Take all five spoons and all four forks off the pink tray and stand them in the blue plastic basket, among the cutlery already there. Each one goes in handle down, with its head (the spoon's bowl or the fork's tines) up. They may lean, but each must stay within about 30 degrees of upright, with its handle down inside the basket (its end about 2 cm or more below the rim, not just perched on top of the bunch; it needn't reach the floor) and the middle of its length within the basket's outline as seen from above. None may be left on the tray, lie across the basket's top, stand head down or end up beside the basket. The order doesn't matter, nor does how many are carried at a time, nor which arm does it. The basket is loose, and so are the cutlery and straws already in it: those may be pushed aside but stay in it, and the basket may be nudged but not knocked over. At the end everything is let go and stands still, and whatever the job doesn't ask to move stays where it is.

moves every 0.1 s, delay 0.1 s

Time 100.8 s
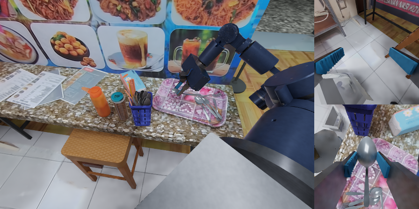C549 R523628381447584493484499599038e615595356 L336712255449566555575503566091e422638165 E458550

R468457487498501519490
R466458486498500518490
R464459485497500518490
R462460484498500517490
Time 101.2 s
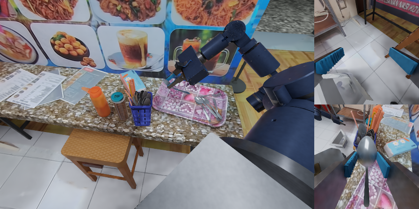C549 R509610375426567490486499599038e614599354 L336712255449566555575503566091e422638165 E458550

R461460484498500516490
R460462484498500516490
R459463483498500516490
R458464482498500515490
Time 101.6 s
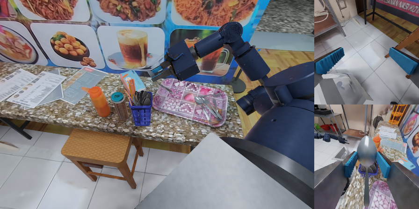C549 R493594368412546488486499599038e605605355 L336712255449566555575503566091e422638165 E458550

R458464483499500515490
R463469485499500513490
R467475486499500510490
R477482490499500507490
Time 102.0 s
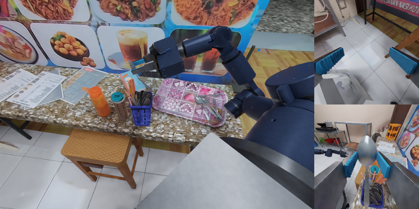C549 R476580361405528488487499599038e594609356 L336712255449566555575503566091e422638165 E458550

R485488493499500505490
R493494497
R498498499
hold
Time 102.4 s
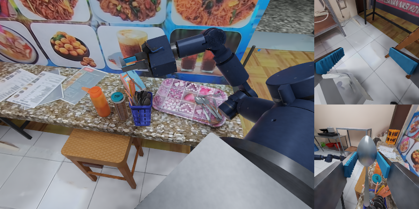C549 R471576359403522487487499599038e589611356 L336712255449566555575503566091e422638165 E458550

hold
R501501502500500503490
R503502504500500507490
R504504505498501509490
R504505506498501510490
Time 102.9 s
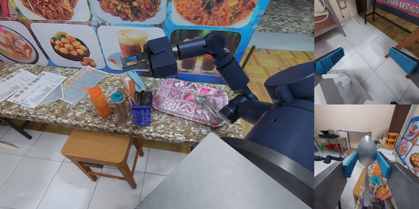C549 R472576360402515488487497599038e590615351 L336712255449566555575503566091e422638165 E458550

R504505506498500511490
R504504506497500511490
R504504506497500511490
R504504506498500511490
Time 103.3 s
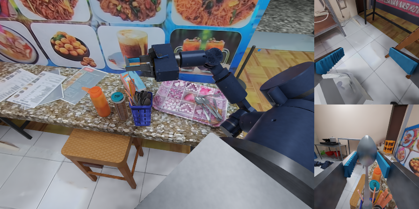C549 R474577363401499488488497599038e590624340 L336712255449566555575503566091e422638165 E458550

R503506504498500509490
R502507503498500506490
R501508501
R500508500
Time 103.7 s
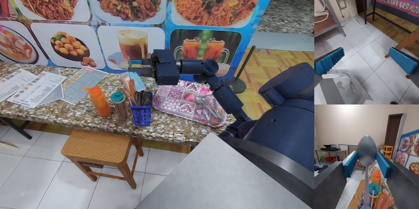C549 R475580365401488488489497599038e587630331 L336712255449566555575503566091e422638165 E458550

R500509500
R500509500
R500509500
R500509500
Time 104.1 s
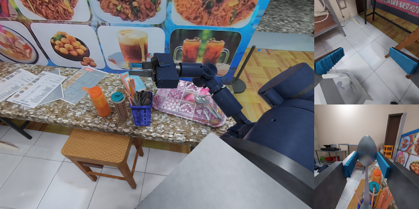C549 R475584365401488488489498599038e587631328 L336712255449566555575503566091e422638165 E458550

R500509500
R500508500
R500509500
R500509500
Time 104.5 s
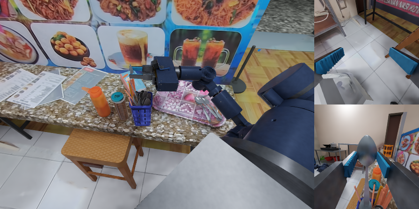C549 R475588365401488488489498599038e587632326 L336712255449566555575503566091e422638165 E458550

R500509499
R500509499
R500509500
R500509500
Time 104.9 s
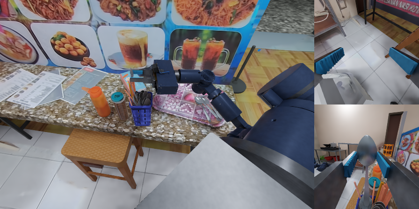C549 R475592365401488488489498599038e587633324 L336712255449566555575503566091e422638165 E458550

R500509500
R500509500
R500509500
R500509500
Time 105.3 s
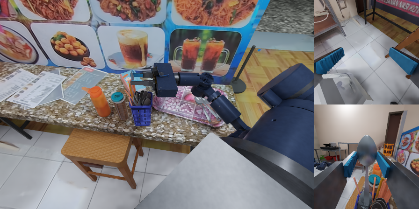C549 R475596365401488488489498599038e586633322 L336712255449566555575503566091e422638165 E458550

R500509500
R500509500
R500509500
R500508499
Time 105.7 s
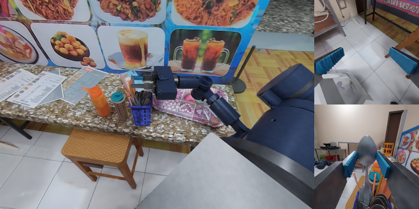C549 R475600365401488488489498599038e586634320 L336712255449566555575503566091e422638165 E458550

R500508499
R500509500
R500509501
R500509501
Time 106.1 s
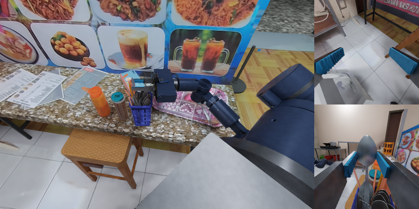C549 R475603365401488488488498599038e586635319 L336712255449566555575503566091e422638165 E458550

R500509500500500499490
R500509500
R500509501499500499490
R499509501
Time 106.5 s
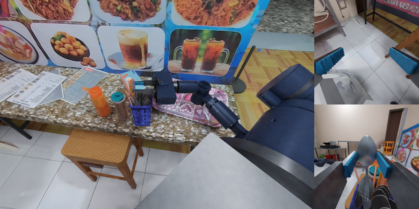C549 R475607365401489488488498599038e586635318 L336712255449566555575503566091e422638165 E458550

R499509500499500499490
R500509500
R500509501500500499490
R499509501
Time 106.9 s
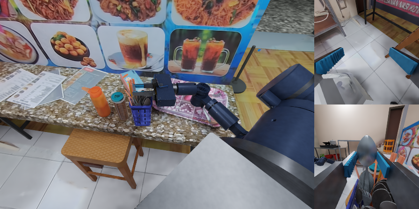C549 R474611365401490488488499599038e586635317 L336712255449566555575503566091e422638165 E458550

R500505500500500499490
R500504500
R500506501499500499490
R500506501
